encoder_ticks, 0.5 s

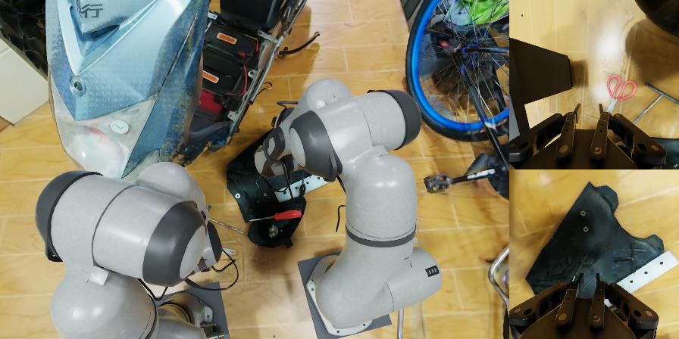R joints 4 40 1 -136 3 175 27, 460 -198 90, -1 0 -100, -44 -90 1, 29. L joints -22 24 -12 -169 -44 173 -75, 152 141 131, -33 2 -95, 94 -8 -33, 40. Camera 87 -4 1212, 30 -7 -95, -23 -97 0
2096,2502,2063,504,2084,4038,2352,29,1800,2317,1908,128,1545,4012,1193,40

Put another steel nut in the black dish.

2076,2593,2051,671,2090,3965,2353,29,1800,2317,1908,128,1545,4012,1193,40
